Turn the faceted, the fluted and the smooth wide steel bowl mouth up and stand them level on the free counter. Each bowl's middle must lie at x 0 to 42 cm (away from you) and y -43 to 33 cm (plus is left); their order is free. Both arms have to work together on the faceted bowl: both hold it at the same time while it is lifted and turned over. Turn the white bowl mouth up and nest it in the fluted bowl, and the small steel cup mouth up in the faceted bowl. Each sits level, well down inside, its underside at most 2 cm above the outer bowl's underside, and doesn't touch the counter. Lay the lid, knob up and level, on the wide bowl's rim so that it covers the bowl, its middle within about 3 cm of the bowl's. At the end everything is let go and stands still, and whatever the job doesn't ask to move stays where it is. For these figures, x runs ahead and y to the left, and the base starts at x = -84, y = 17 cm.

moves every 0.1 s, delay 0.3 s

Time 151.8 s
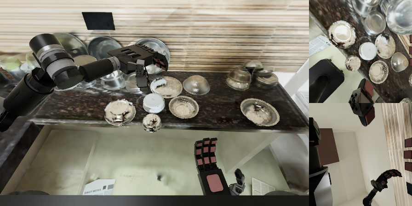C548 R575656305566461564425461554108e629650207 L489601371585550483506459409117e374592324 E500548

L491493494e493488501
L496497498e496496500
hold
hold
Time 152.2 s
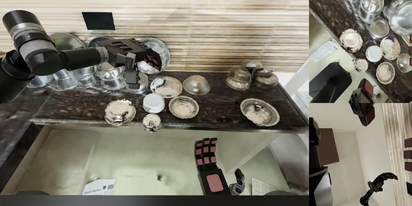C548 R575656305566461564425461554108e629650207 L481595366580556479507457410117e369580326 E500548

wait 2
R498498501501500500500e499501501
R492490503503498499500e500502504
R484480505507495497500e502502507
R478472506510492496500e503503511
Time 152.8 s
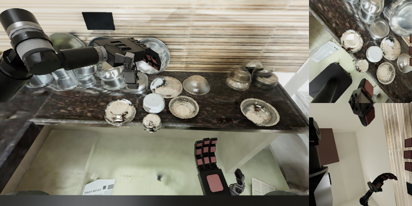C548 R575656305566461564425461554108e629650207 L481594365580556479507457410117e368579326 E500548

R472465506512490494500e504504514
R468459504515490492500e505504517
R465456501518490490500e505504520
R461455497519489487500e505504522
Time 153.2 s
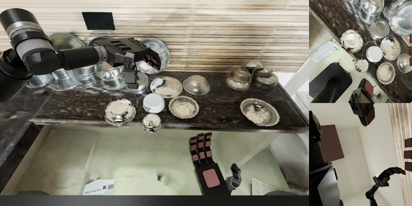C548 R567646307558450564419460542108e630651211 L481594365580556479507457410117e368579326 E500548

R460457493520490485500e507503522
R462462490522492484500e506503524
R463468490523494482500e506503526
R465474490523496480500e507502526
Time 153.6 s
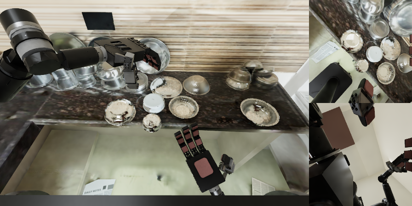C548 R550627306537425555407467517108e632653219 L481594365580556479507457410117e368579326 E500548

R468481492523498480500e507501525
R472487496523501480500e506500525
R477491500523503481500e506499524
R482494504522505482500e506499522
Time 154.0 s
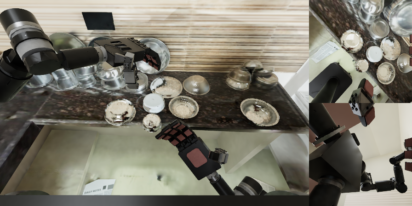C548 R534615301508404528400492502108e634654230 L481594365580556479507457410117e368579326 E500548

R486497509520507484500e505498520
R490498511518507486500e505498518
R493497512515507488500e504498516
R496497512512506491500e503498512
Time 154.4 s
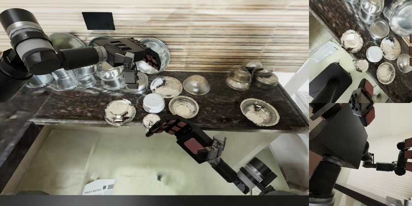C548 R524612302481402495402519509108e636653240 L481594365580556479507457410117e368579326 E500548

R498498509509504494500e502499509
R499498505505503496500e501499506
R499499502e501500502
hold
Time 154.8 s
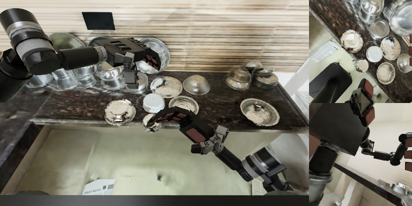C548 R521611306464409478408531524108e638652245 L481594365580556479507457410117e368579326 E500548

hold
hold
hold
R499502501501500500500e498501501
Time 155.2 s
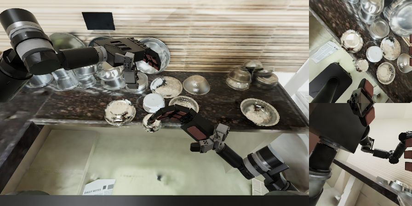C548 R521610307461411476409532526108e638652247 L481594365580556479507457410117e368579326 E500548

R496505506504501498500e495501505
R493508513507503495500e492501510
R490512519510504492500e489501514
R487517525513505490500e486501519
R484520531515506489500e483500523
R483522537516507487500e480499527
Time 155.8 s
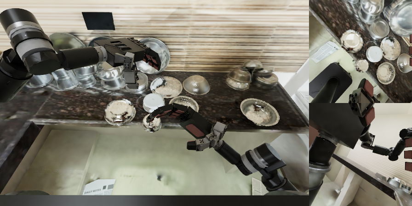C548 R519613311456415471412535532108e636652250 L481594365580556479507457410117e368579326 E500548

R483524543517507485500e478497529
R484525547518507483500e476495531
R485526551518507482500e474493532
R486526554518507481500e473491533
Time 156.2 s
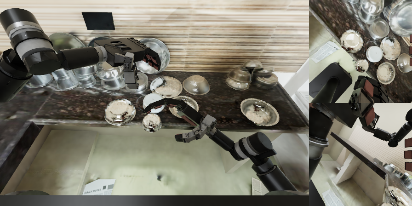C548 R512623325437434458423542549108e628652260 L481594365580556479507457410117e368579326 E500548

R488526555517506481500e473488533
R491525554516506480500e472486532
R495523553515506480500e473485530
R497521550514504480500e473483529
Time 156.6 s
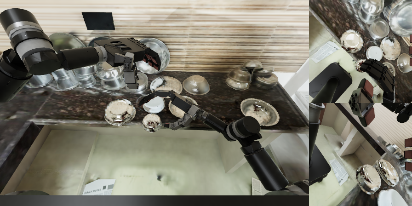C548 R506636348418468452442545568108e617649273 L481594365580556479507457410117e368579326 E500548

R499519546513503480500e473482527
R501516542512503481500e475482524
R503513536510502482500e477482521
R504511531508502483500e479482518
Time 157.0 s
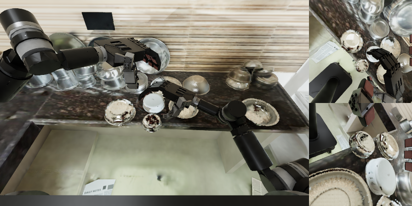C548 R504647370411506455462543582108e606642285 L481594365580556479507457410117e368579326 E500548

R504508526507501485500e482484516
R505506521506500487500e484485513
R504504517504501489500e487488510
R503503511503501492500e491492507
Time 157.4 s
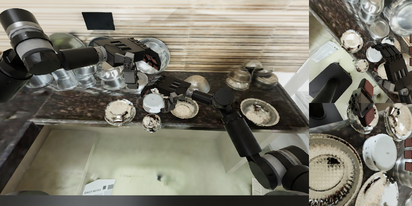C548 R506653385415537461476538589108e596635294 L481594365580556479507457410117e368579326 E500548

R501502506502500496500e495495503
R500501502e498498502
hold
hold
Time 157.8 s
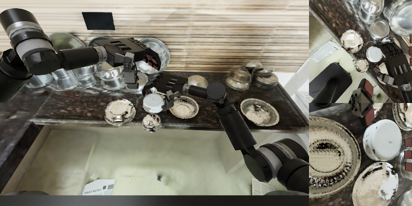C548 R508655391421551465482536592108e592630297 L481594365580556479507457410117e368579326 E500548

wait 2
R500506500
R500512501
R501514500
R501514500500500500507
R501515500500500500507
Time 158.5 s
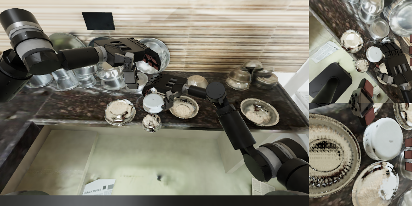C548 R508657392422551465482536592108e591630298 L481594365580556479507457410117e368579326 E500548

R500513500
R500513500
R501514501
R501514501
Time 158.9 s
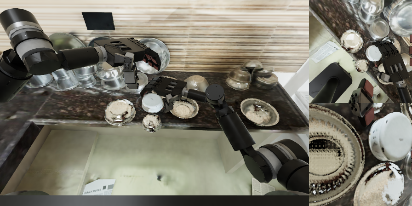C548 R508663392422551465482535592115e592630297 L481594365580556479507457410117e368579326 E500548

R495507503502499504495
R489500505504499507495
R492499504502501506500
R495499502503501506491
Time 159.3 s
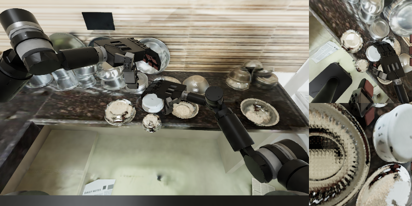C548 R508668393421551465481534592112e592631297 L481594365580556479507457410117e368579326 E500548

R495499501505500508491
R498500500502500505500
hold
R498495502501500501488
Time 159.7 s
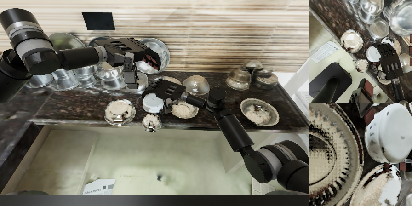C548 R505667394416545468478526594101e592631297 L481594365580556479507457410117e368579326 E500548

R496489503502500503488
R497493502
R499493500
R500488500
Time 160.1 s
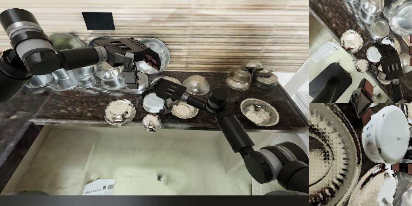C548 R504665395415542469477524594089e592631296 L481594365580556479507457410117e368579326 E500548

R500486500
R500486500
R500487501
R500487501
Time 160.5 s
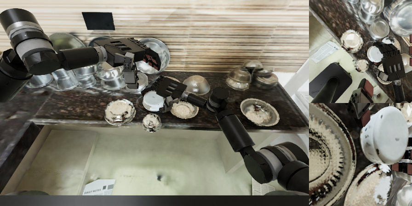C548 R503661395414541469477523594088e592631296 L481594365580556479507457410117e368579326 E500548

R500486500
R501486500
R501486500
R500491501
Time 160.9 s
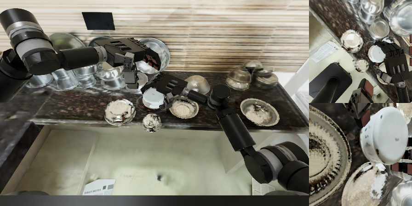C548 R503655395414541469477523594088e592631296 L481594365580556479507457410117e368579326 E500548

R500498501
hold
hold
hold
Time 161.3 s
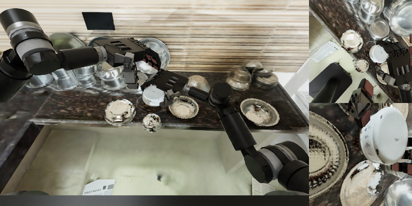C548 R503651395414541469477523595088e592631297 L481594365580556479507457410117e368579326 E500548

R504498503502500499500e502500500
R514493511509501496500e507502500
R527486521517503492500e514505500
R538479527524505488500e521507499
R546470530529506486500e525507498
R550463528531505484500e527507498
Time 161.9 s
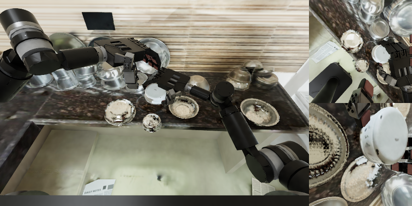C548 R508648399416548475479514597088e595631297 L481594365580556479507457410117e368579326 E500548

R550458523532505483500e529506497
R546454516532506484500e529507495
R539455508529505485500e527506495
R531461503524504487500e523504496
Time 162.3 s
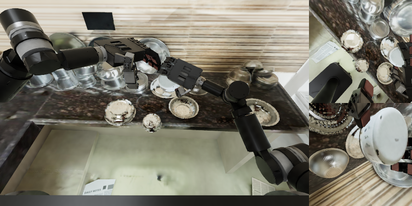C548 R527634411429570509486473595088e605634296 L481594365580556479507457410117e368579326 E500548

R522469500518503490500e517503497
R512482498510502494500e510502498
R505494499504501498500e504501499
hold
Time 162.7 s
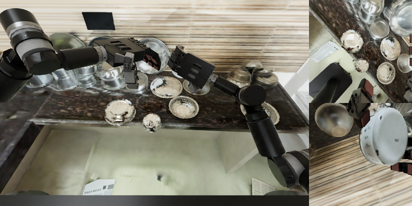C548 R543616415446572543482440578088e615636294 L481594365580556479507457410117e368579326 E500548

hold
hold
hold
R502501501501500498500e501500500
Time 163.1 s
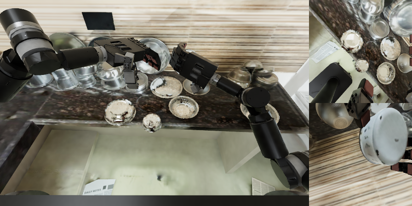C548 R545613414449571548481436575088e617637294 L481594365580556479507457410117e368579326 E500548

R507505504504503495500e502502498
R514510507508506491500e503505494
R520515507511508486500e503508490
R524516507514510481500e504509488
R525514504518511478500e506510486
R525511500520511475500e507512483
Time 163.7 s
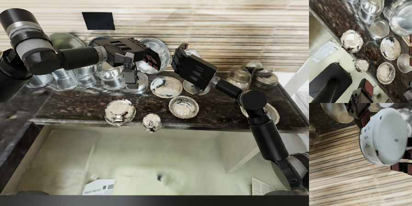C548 R549615417460571558479432570088e618638292 L481594365580556479507457410117e368579326 E500548

R521508494522511472500e506512481
R515503486524509469500e507512480
R506500479524507468500e508512479
R498498473525506468500e508511479
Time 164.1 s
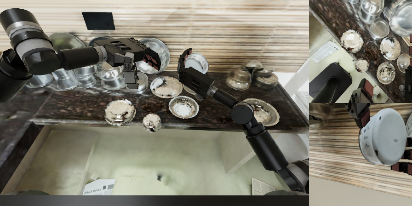C548 R560619418496558581463423553088e621642286 L481594365580556479507457410117e368579326 E500548

R489497466526504469500e508510479
R481498462525502470500e507509479
R476500460523501473500e506508481
R474502459521500476500e506507482
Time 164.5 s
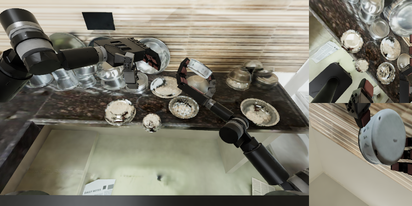C548 R562617408525515596431433529088e624647277 L480594365580556479507457410117e368579326 E500548

R474504461518499478500e506506484
R477505466515498483500e505504487
R482504474511498488500e504503491
R490503485506499494500e502502494
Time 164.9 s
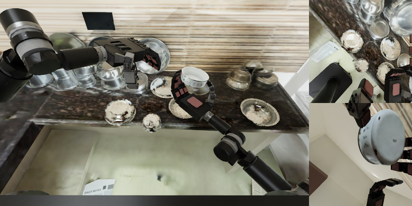C548 R552616391524471593409459510088e626650269 L480594365580556479507457410117e368579326 E500548

R497502494502500498500e500501498
hold
hold
hold
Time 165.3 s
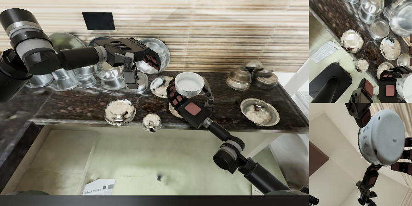C548 R546617381516455588404472504088e628651266 L480594365580556479507457410117e368579326 E500548

hold
L507499502e505499501
L524496508499501499500e520497505
L545495513499502498500e538494507
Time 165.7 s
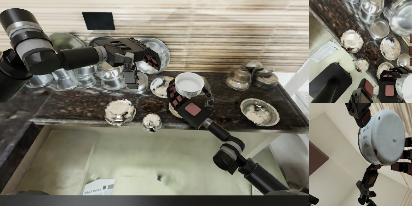C548 R546617381516455588404473504088e628651265 L480594365580556479507457410117e369579326 E500548

L561496515499501498500e553491507
L570500515e564489504
L573504512e568490499
L569509508e566491494
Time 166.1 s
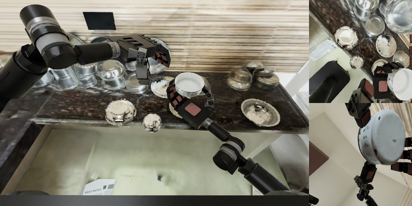C548 R546617381516455588404473504088e628651265 L494592370581554478505456410118e380577327 E500548

L560512504501500502500e559493490
L545512501501499503500e547495489
L527508499e528497492
L510503499e510499497
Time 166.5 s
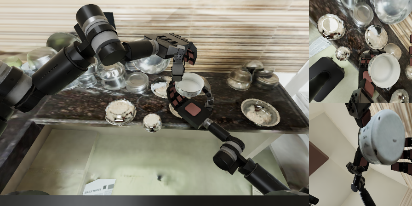C548 R546617381516455588404473504088e628651265 L523594375581554478505456410118e406573327 E500548

hold
hold
hold
hold
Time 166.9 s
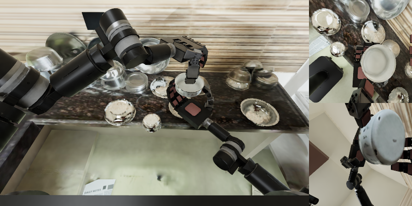C548 R546617381516455588404473504088e628651265 L533597375580556479506457410118e417572324 E500548

L503506502
L505511503501500500500
L505513503
L504509502
L501510501
L500513500
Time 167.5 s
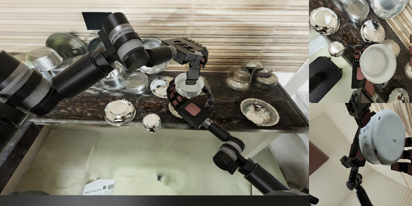C548 R546617381516455588404473504088e628651265 L534600376580556479506458410118e418574324 E500548

L500514500e501516497
L500514500e501516497
L500515499
L500515500
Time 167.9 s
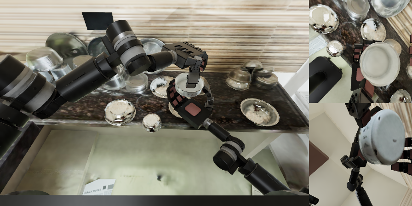C548 R546617381516455588404473504088e628651265 L535604377580556479506458410118e419577323 E500548

L500511500
L500506500
L500503500
L498507498504500497500
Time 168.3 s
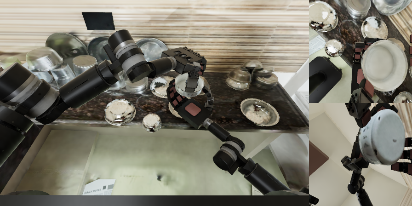C548 R546617381516455588404473504088e628651265 L535610377580556479506458410118e419582322 E500548

L497512496507501494500
L495515496507501494500e486542491
L495515496507500494500e489546486
L500508500506500494493
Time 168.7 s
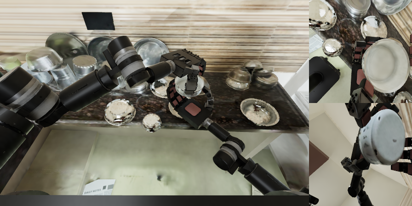C548 R546617381516455588404473504088e628651265 L535612376582554481505461408118e417587322 E500548

L504502504506500494493
L505500504506500495491
L504501504505500496490
L503500504504500497491e504517489
